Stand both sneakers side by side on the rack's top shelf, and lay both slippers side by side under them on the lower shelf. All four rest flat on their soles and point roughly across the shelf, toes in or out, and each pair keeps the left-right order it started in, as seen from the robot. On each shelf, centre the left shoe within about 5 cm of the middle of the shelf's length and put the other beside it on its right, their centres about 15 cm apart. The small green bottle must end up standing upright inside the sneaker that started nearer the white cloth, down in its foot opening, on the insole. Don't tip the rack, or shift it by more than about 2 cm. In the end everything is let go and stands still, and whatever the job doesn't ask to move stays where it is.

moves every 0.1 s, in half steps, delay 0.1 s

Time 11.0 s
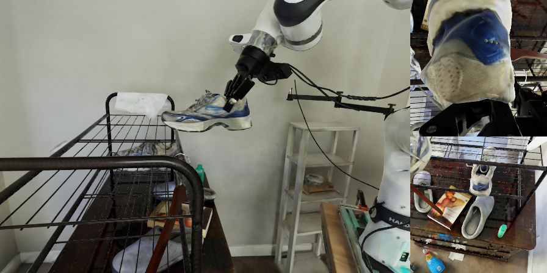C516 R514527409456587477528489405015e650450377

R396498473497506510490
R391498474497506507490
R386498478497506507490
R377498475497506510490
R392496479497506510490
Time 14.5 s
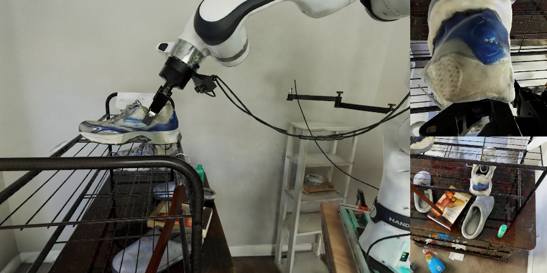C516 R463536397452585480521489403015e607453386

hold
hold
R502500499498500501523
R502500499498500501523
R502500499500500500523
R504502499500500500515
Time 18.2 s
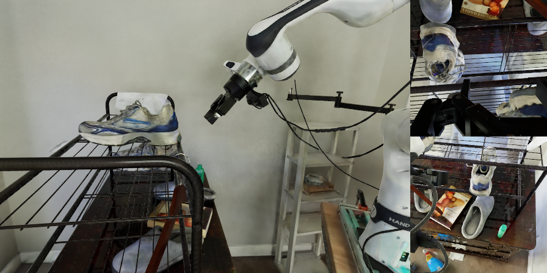C516 R503544437436576487513495401081e633449387

R485560552503502505507
R472556557505504507507
R463554563505504507507
R448556569506504505500
R436554572506504505500
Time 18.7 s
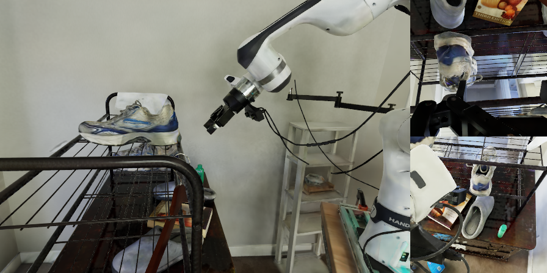C516 R502554446433573489511496401088e623450390

R428548571506504505500
R439536553505502504500
R442530546503502505500
R447522540
R452518536
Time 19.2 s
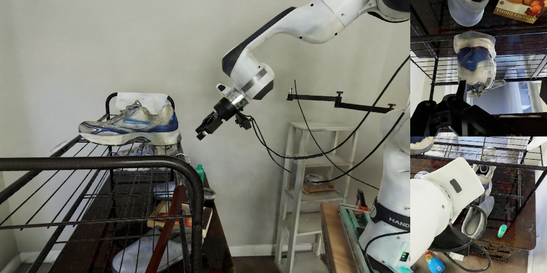C516 R493561455430572494508499400088e609453393

R457514533501500504500
R462512527
R467510523
R472508522
R475508520498498504500
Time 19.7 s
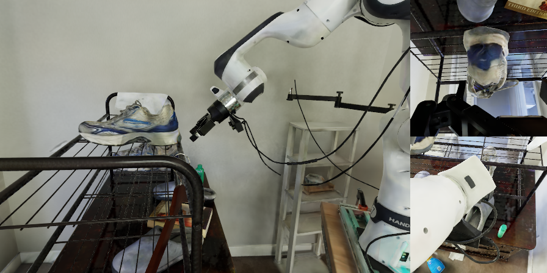C516 R487564459430571496507501400088e602456395

R476508522
R478508521499498506500
R481506518
R485504513
R489500508
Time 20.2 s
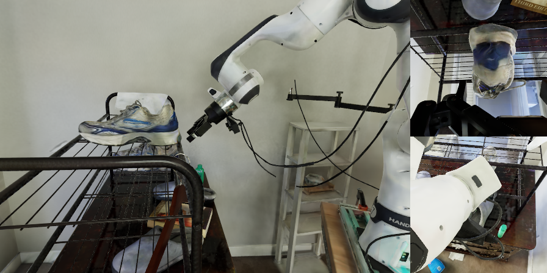C516 R485565461429570497506501400088e599457396

R492498506
R492498506
R495498506
R496500505
hold
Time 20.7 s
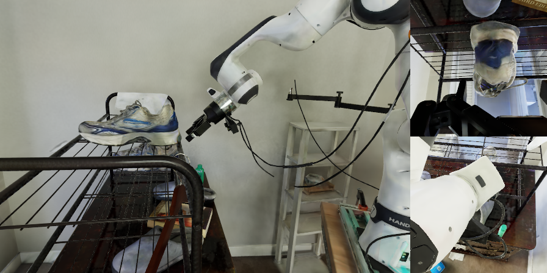C516 R484565462428569495507500400088e598458396

hold
hold
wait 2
R481520494
R461540491
R443558489
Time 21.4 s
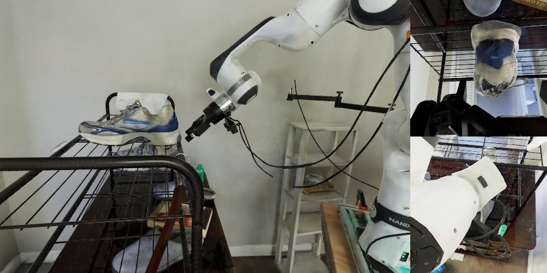C516 R482566462427569495507500400088e596459397

R433572489
R430574491
R431570495
R440558501
R449546504
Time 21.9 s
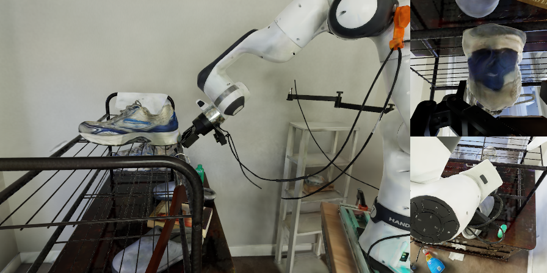C516 R472578458428569493508499400088e586466398

R460534506
R470524506
R480512507
R489506505
R495500503
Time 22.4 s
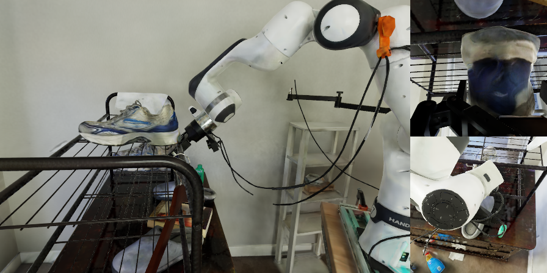C516 R466583459428569493509499400088e580471399

hold
R498500501500504497460
R498500501500504497460
R497502502500504497460
R498504501500504497460
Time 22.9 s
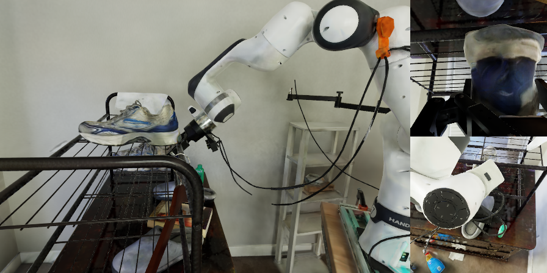C516 R466582459428569494508500400073e579471399

R497506500500502497460
R497506500500502497460
R508498504500502497460
R517488507
R539484517500498497490
R560482526500492497490
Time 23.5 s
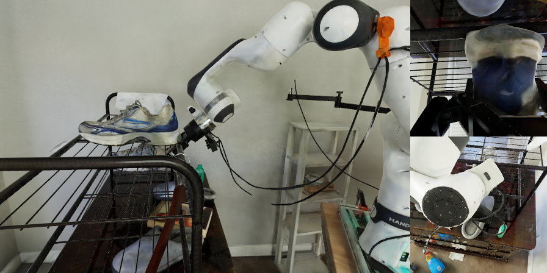C516 R466582459428569494508500400072e580470400

R585482533500486497490
R603486535499480498490
R607490527498478497490
R603490518496478498490
R588500506496482498490
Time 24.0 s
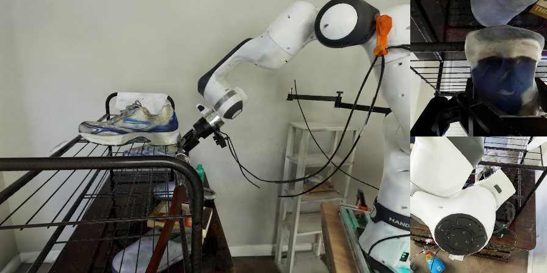C516 R478581468429569490515501401072e584468403

R570506495496486498490
R551506486496490498490
R538504481498492497490
R532504480498492497490
R531502478498492497490
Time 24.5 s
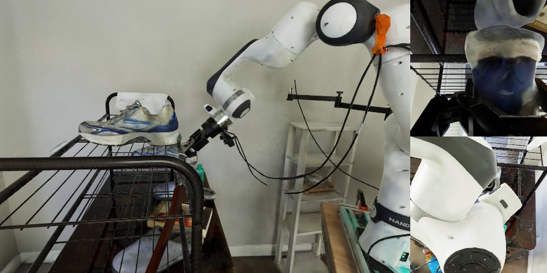C516 R483582470428569488518501402072e586467405

R529502479498494497490
R529500479498494497490
R528500480498494497516
R521500485498494497516
R515498490499496498516
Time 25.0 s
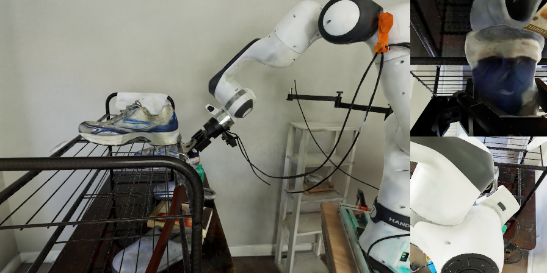C516 R486582468430570485521500402078e588466404

R505496497500500500510
R512462506498502497500
R525432514494504492500
R530406515490506485500
R528390512487510482500
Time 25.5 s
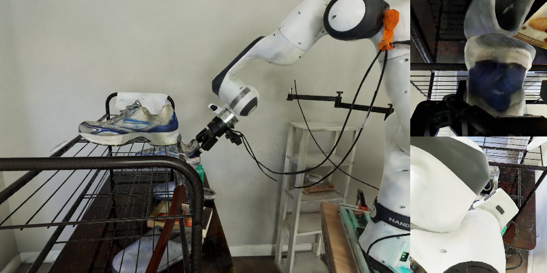C516 R492579468434573483523498403088e592463403

R504392495483512476469
R479400481481514469469
R460432474483514473460
R446458482489512481463
R445480492494512487472
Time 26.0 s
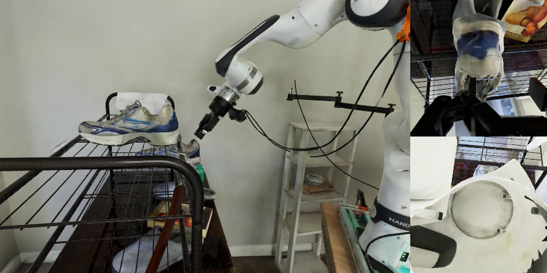C516 R494563464446581477519485403057e600458400

R451492500494510492482
R453496506495510493491
R453496509497508492500
R450494509497508492500
R449494507497508492500
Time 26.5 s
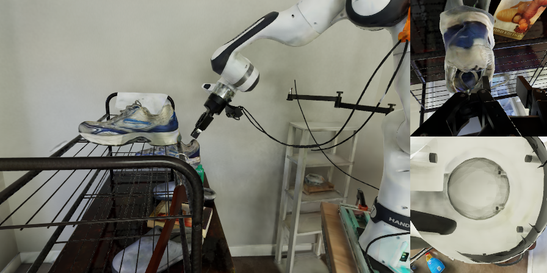C516 R492563461449583475517482403038e599458399

R451494510499508496500
R456494514500508497500
R462496515499506498500
R463494517499506498500
R464494518499506498500
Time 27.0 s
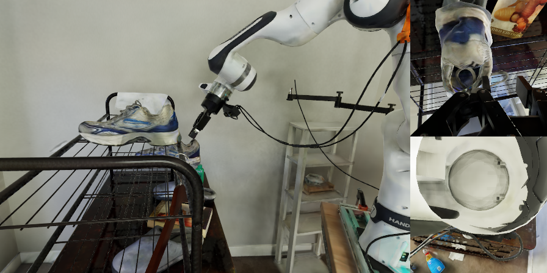C516 R490563460450583475517481403038e597459399

R464494518502508499500
R468494518502506499500
R475494513
R483494510
R492494506
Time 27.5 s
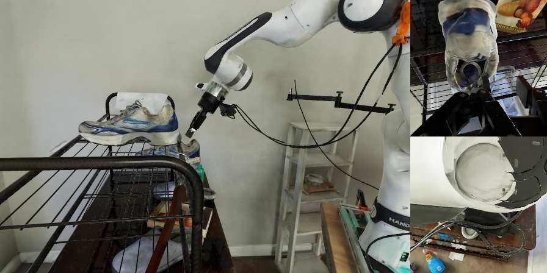C516 R486562462450584476514481403038e595460400

R498496501
R503498498
R505498497
R505498497
R505498497
R505498497
R504498495
R504498495
R504498495
R505498497
R505498497
R505498497
R503498498
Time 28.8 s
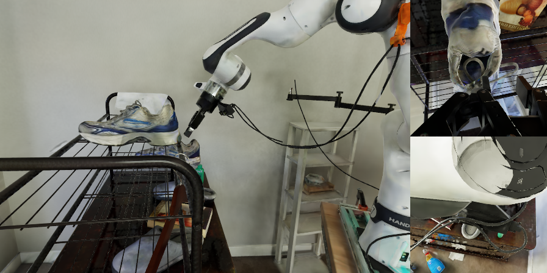C516 R485562463450584477514481403038e594461400

hold
hold
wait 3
R490522497500506500500
R482544495501510502500
R473564492501516502500
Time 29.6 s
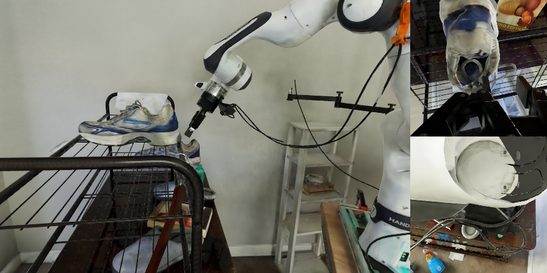C516 R486563462451584476513480403038e594461399

R462578495502520503500
R457578498502518503500
R457572501502514503500
R462558505502510503500
R465548510502508503500
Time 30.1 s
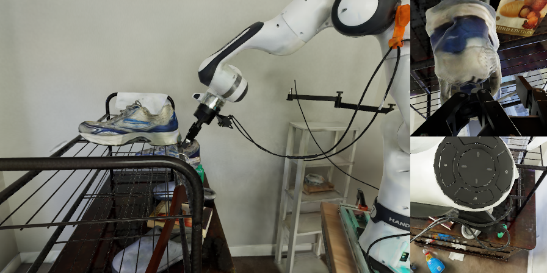C516 R482574458450584480506480402038e590463399

R468536513503506505500
R466528514503504505500
R470522516503504505500
R473518517503502505500
R476514517503504505500
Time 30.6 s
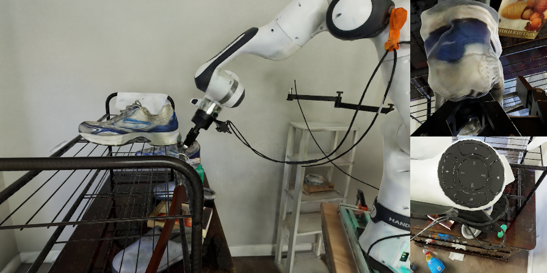C516 R481578457450584480505480402038e587465399

R476512517503504505500
R476512517503504505500
R476512517503504505500
R479512515503502505462
R485512510502500503462
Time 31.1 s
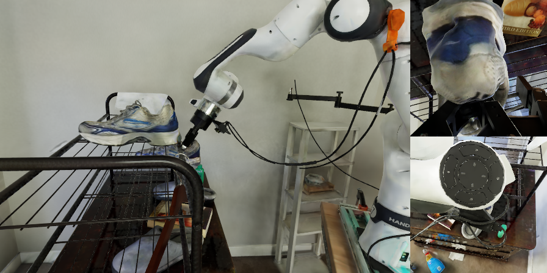C516 R479579459448584482504481402035e586466400

R490508507501500502465
R495502503500500503475
R500498503498500501483
R500498503498500501489
R505478504500500500491
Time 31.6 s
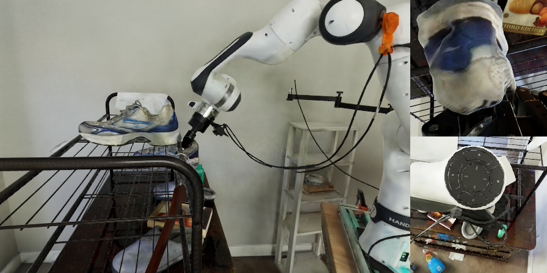C516 R477581459448583482504481402009e584467400

R511456505500500500492
R512458504500500500492
R513460501
R516464498
R515468497
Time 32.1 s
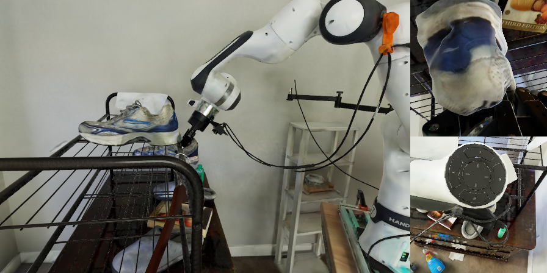C516 R477579460447583483504482402008e584467400

R517470496
R517470496
R517472496
R514480492
R513490491
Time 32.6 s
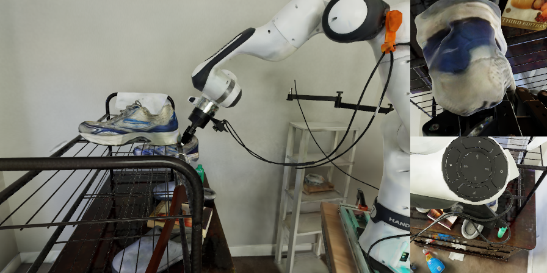C516 R477575461447583484504483402008e586466400

R510500490
R507506493
R502506496
R497504500
R496502501
